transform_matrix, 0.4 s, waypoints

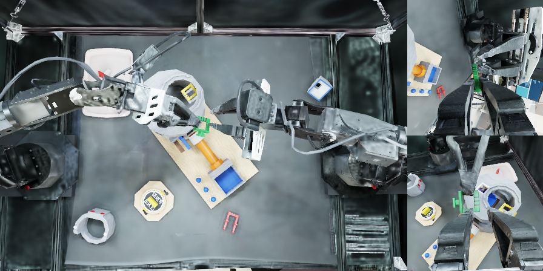R 97 -27 295, 13 86 -49, 99 -17 -3, 19. L 90 16 302, -12 -86 -49, -10 -48 87, 5. Camera 7 6 846, 10 -2 -99, 0 -100 2
right matrix: 0.111 0.985 0.131 0.097 0.482 -0.169 0.860 -0.027 0.869 -0.033 -0.493 0.295; gripper: 0.019
left matrix: 0.987 -0.097 -0.125 0.090 -0.156 -0.484 -0.861 0.016 0.023 0.870 -0.493 0.302; gripper: 0.005

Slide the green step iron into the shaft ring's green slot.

right matrix: 0.102 0.987 0.124 0.097 0.472 -0.158 0.868 -0.015 0.876 -0.030 -0.481 0.296; gripper: 0.018
left matrix: 0.987 -0.098 -0.127 0.091 -0.158 -0.483 -0.861 0.016 0.023 0.870 -0.493 0.302; gripper: 0.000
